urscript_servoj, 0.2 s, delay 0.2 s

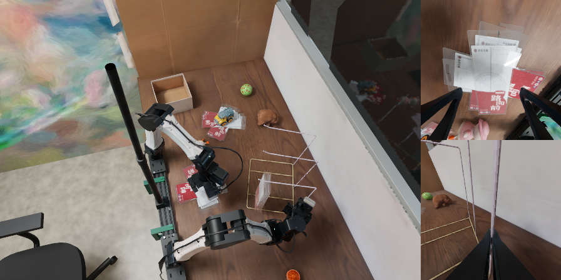R joints -4 126 72 42 -41 -7, 568 -175 149, 78 61 -16, 62 -79 -1, 3. L joints -50 100 65 -55 3 28, 195 20 67, -3 -2 -100, -97 -25 3, 91. Camera 101 -458 1240, 13 51 -85, 97 -24 0
servoj([-0.0656, 2.2057, 1.2534, 0.7355, -0.7234, -0.1217]) # right
rq_move(247) # right
servoj([-0.8648, 1.7462, 1.1289, -0.9571, 0.0443, 0.4812]) # left
rq_move(1) # left

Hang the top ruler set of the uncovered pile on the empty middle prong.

rq_move(255) # right
servoj([-0.8916, 1.7649, 1.0796, -0.9041, 0.0162, 0.4684]) # left
rq_move(0) # left
